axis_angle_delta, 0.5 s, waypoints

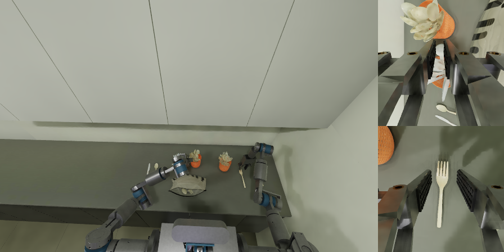R 614 -380 60, 8 2 -100, 16 -99 0, 37. L 580 63 204, 47 -14 -87, -88 -12 -45, 11. Camera -41 18 1283, 67 4 -74, 5 -100 -1

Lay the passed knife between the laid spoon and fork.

right position: 0.0 0.0 0.0; gripper: 3.9
left position: -6.1 -2.1 10.7; rotation: -0.86 -0.39 0.34 13.7; gripper: 0.4
